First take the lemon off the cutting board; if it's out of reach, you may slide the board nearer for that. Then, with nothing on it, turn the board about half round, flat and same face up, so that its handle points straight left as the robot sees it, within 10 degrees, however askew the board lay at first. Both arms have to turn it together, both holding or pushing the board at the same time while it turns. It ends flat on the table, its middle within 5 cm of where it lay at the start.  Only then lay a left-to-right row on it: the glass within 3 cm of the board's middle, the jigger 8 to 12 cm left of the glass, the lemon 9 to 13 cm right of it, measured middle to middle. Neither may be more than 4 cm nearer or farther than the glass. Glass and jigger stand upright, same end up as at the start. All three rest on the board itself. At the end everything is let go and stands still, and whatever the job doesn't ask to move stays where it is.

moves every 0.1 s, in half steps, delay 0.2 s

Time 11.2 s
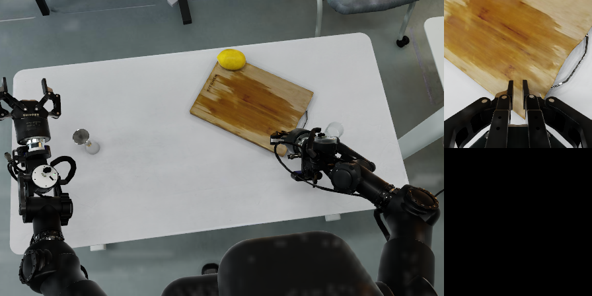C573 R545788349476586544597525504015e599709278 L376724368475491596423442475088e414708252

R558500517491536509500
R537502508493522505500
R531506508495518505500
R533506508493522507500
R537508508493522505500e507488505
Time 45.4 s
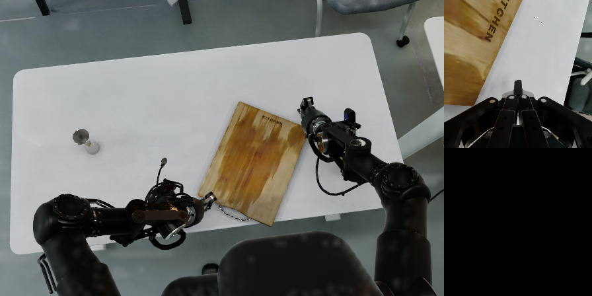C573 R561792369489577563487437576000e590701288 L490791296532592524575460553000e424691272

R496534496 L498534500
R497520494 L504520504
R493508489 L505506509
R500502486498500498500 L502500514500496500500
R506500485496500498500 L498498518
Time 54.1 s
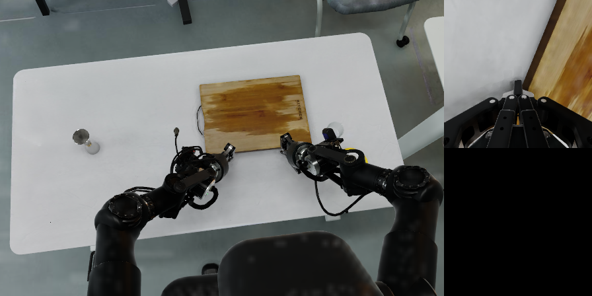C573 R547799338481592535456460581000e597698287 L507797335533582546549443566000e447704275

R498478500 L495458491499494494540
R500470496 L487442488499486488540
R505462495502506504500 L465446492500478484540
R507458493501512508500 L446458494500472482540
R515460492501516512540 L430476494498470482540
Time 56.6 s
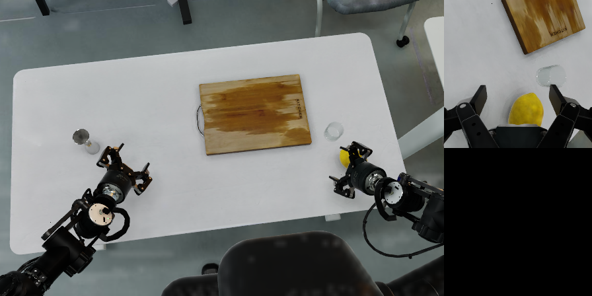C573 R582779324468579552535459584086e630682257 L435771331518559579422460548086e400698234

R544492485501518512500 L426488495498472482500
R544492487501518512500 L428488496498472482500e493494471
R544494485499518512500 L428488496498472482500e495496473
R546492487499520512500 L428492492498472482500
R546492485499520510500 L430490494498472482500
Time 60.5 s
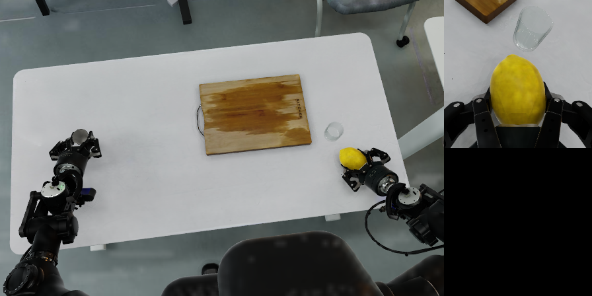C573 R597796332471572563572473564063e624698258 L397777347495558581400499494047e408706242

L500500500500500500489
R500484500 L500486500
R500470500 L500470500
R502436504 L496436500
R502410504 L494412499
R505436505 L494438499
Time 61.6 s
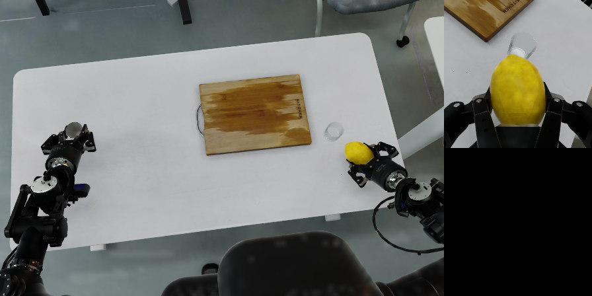C573 R597782333471572563572473564063e629687256 L397764347495558581400499494047e402700238

hold
R493496505 L510500501
R487492511 L520500504500504500490
R471482525 L543500509500508500490
R459478538502502500490 L559498511500510500490
R448476546502504500490 L573494515502512498490
R444480548 L573496517500514500490
R442484550502502502490 L575496517500514500490
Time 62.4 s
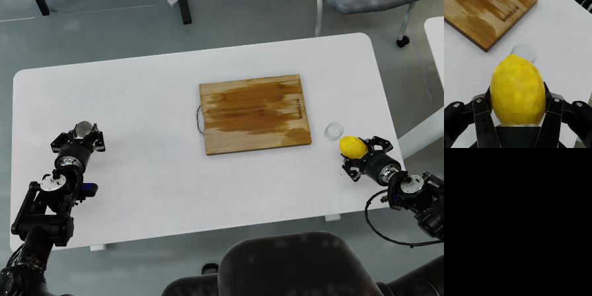C573 R592780337473572563573473563063e628688258 L406764348499558581400499499047e403701239

R444488552 L577494517502512500490
R444492552502502502490 L577496515502512500490
R444494552 L577496515500514500490
R444496550502504500490 L575494517500514500490
R444494550 L575494517502514498490
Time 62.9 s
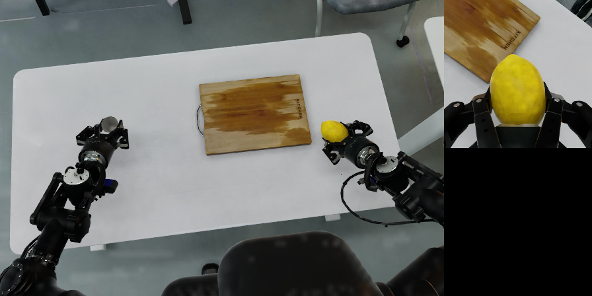C573 R577778350473572564575474561063e621693267 L426764352509559581401499512047e407704243

R440494549 L577494517502514498490
R444496552502502502490 L577496515500512500490
R444498552502504502490 L577494517502512500490
R444498550 L577494517502514500490
R444502548502504500490 L575494517500514500490
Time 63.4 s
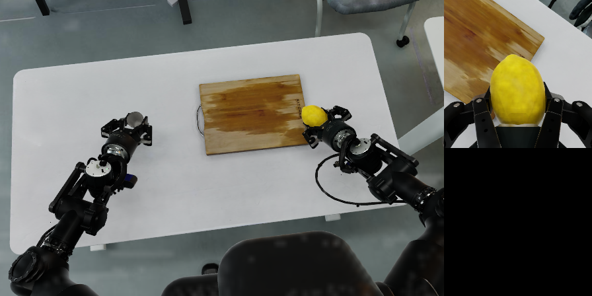C573 R564778362476572565577474558063e611699276 L444763355518558579403499522047e411706249

R444506548 L577494517500512500490
R451526539 L577494515502512498490
R462542530500502500490 L577494515502514498490
R478552514 L575494515502514500490
R485548506 L577494517502512500490
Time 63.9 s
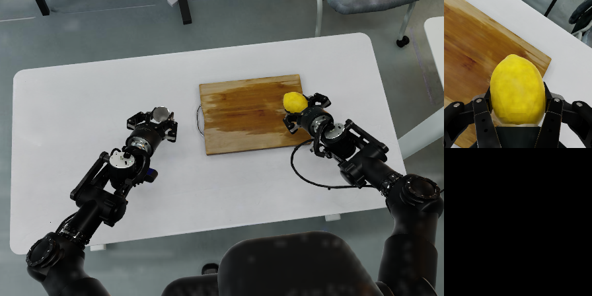C573 R553784372478572566578473556063e597704283 L462763359527558577406500533047e418708256

R498536500 L577496515500512500490
R500528496 L577494515500514500490
R500514498500500500525 L577492515502514500490
R498506498500500500525 L577494515502514500490
R500502498498500500518 L577498515500514500490
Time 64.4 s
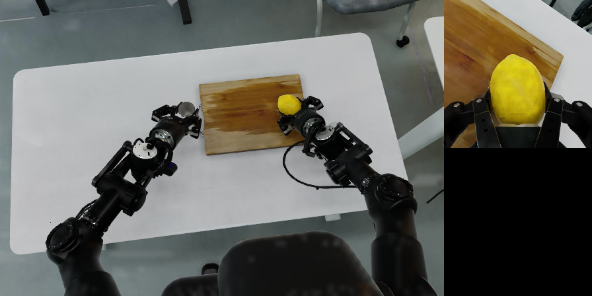C573 R551791373478571566579473556068e588709284 L480762362535558573410499543047e427708263

L577498515500512500490
R503490492 L573510515502512500490
R506476485 L571524512502514498490
R513460473500502502500 L545538507500508500490
R518450464 L528542505
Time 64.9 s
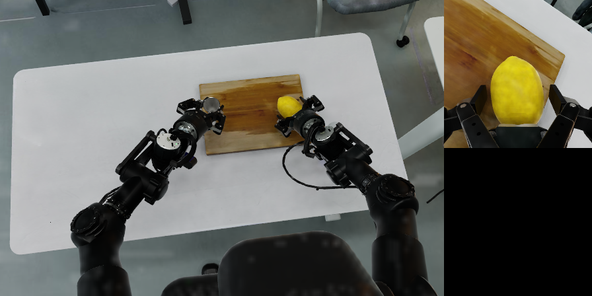C573 R551789371478572566578473556086e592707282 L498766366543558569415500553047e438708269

R525444463499504506500 L514534502
R528446463499506508500 L508522499
R536450464499508508500 L504510500502500500528
R540452464499508508500 L502504500500500500528
R553464464499506506500 L502500500500500500521
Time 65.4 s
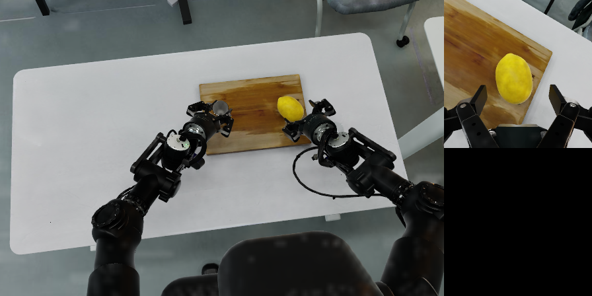C573 R556775362476571567582478553086e608702276 L501773366544558569416499554052e446709271

R559474461499506506500 L500500500500500500505
R563486459497508508500 L497490494
R563494457497508508500 L493482487
R564500455497508506500 L481470476e441490491
R564504455497508506500 L472460466e427486485
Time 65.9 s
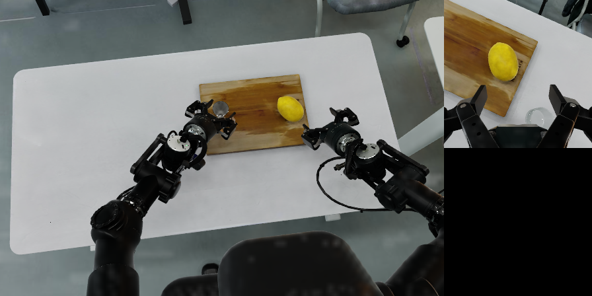C573 R569768353475569568587485548086e621695267 L501771365544558569416500554073e442709270

R562510455497506508500 L462456465
R564514455497506508500 L458458467
R561526457497508506500 L449464472
R557534458497508506500 L442468477
R536526472498504504500 L459484489
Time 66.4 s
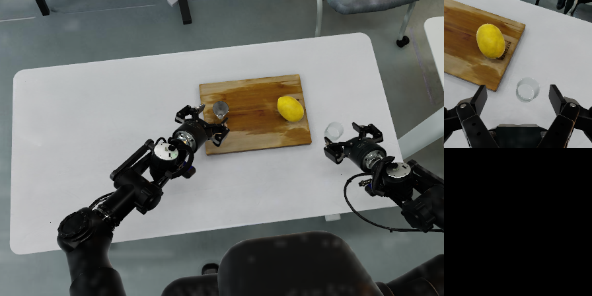C573 R584770344474568569590491542086e628690257 L493760356545558569416500554073e428706266

R526534485498504504500 L468480494
R517540494497504506500 L475472493
R517546490496504504500 L470470495
R509526493e495520491 L482484498
R502522500500502502500e493522495 L490488499
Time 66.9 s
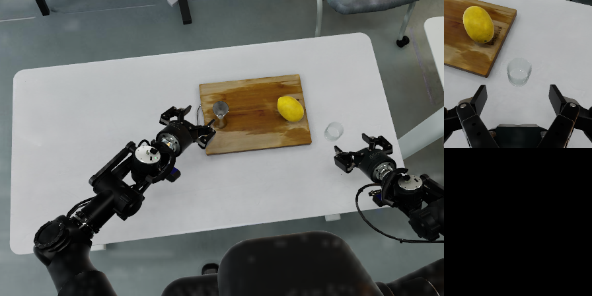C573 R590778340474567569592496539086e628692254 L485754354544558569416500554073e420703262

R499522506 L494488499
R497524506498502502500 L494486501
R497518508 L496488502
R495514507500502504500 L496490500e493484505
R495514505 L496490502e491482505
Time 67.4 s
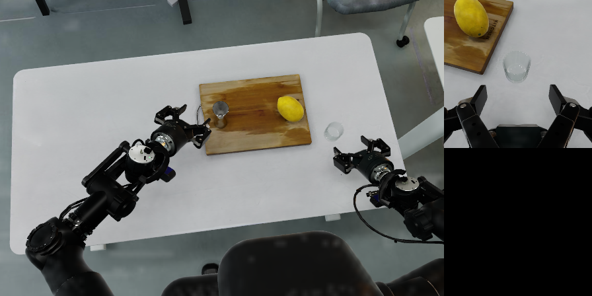C573 R591783341474568569593497537086e626696255 L484752353544558569416500554073e417701261

R497514506 L494488503
R497512506 L496488502
R497506506 L498494500
R498502502
hold
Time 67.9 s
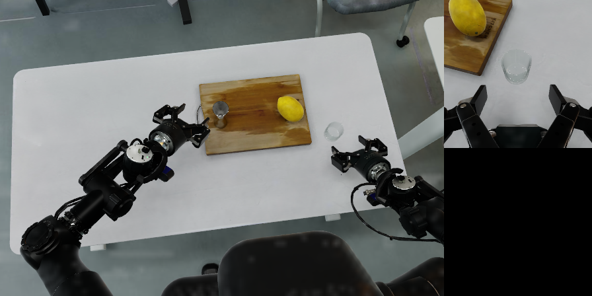C573 R590786342474567569593499536086e625699256 L483750353544558569416500554073e416699262

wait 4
R497506510
R493512521
R484522536
R479530546
R476536550
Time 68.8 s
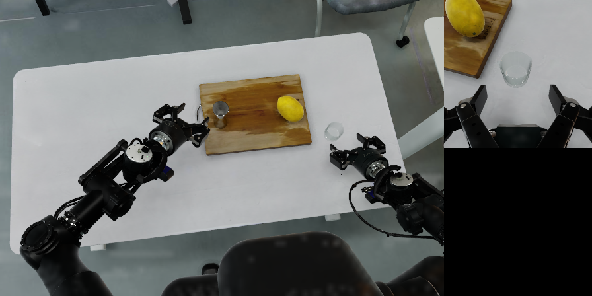C573 R589788346474567569593498536086e621702259 L483750353544558569416500554073e416699262

R476538550
R482530536
R485518524
R495508511500502502460
R495502505500500502460
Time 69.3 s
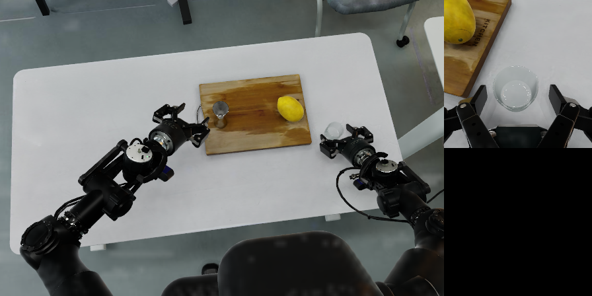C573 R585796356474567569593499536086e612710266 L483750353544558569416500554073e416699262

R498500502500500502465
R500498502500500500485
R500498502500500500490
R500498502500500500490
R500498502502500500490
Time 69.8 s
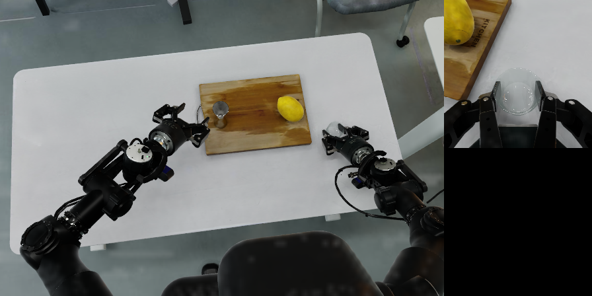C573 R585797356473567569593499536051e611710266 L483750353544558569416500554073e416699262

R500484500
R500472498
R504440498
R504414498
R506438503
R504478502
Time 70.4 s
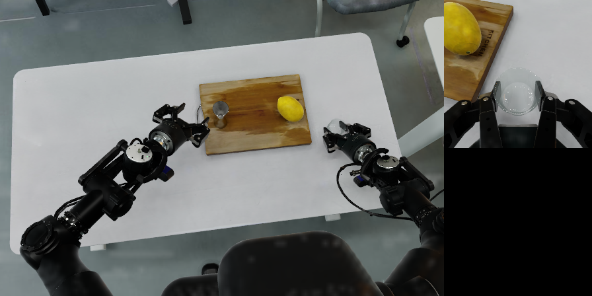C573 R584786356473567569593500536051e615706265 L483750353544558569416500554073e416699262

hold
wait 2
R494494501
R488488503
R471472507
R458462511
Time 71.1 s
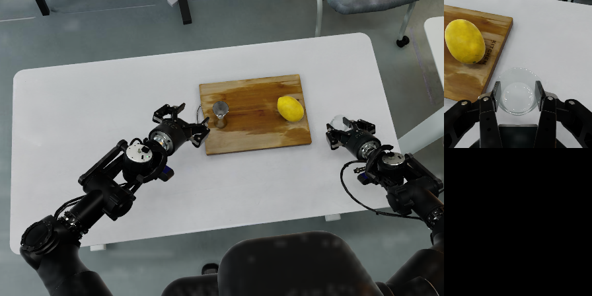C573 R584782356473567569593499536051e619702265 L483750353544558569416500554073e416699262

R444460516
R438466515
R430474516
R428480516
R426486515
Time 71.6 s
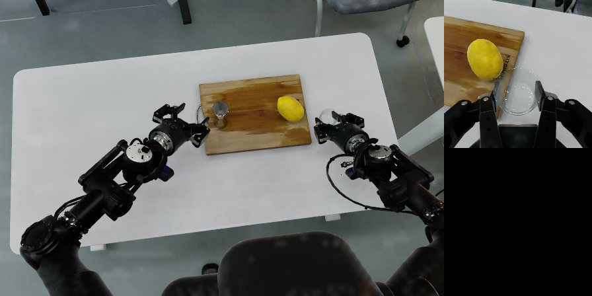C573 R571775359474567569593499536051e616702268 L483750353544558569416500554073e416699262

R424490515
R424494515
R426498515
R428500514
R426500513
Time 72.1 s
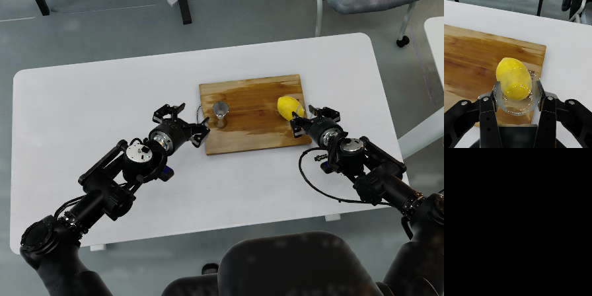C573 R554773363474567570593499536051e608706274 L483750353544558569416500554073e416699262

R426500515
R426502515
R428506514
R428510514
R432522512
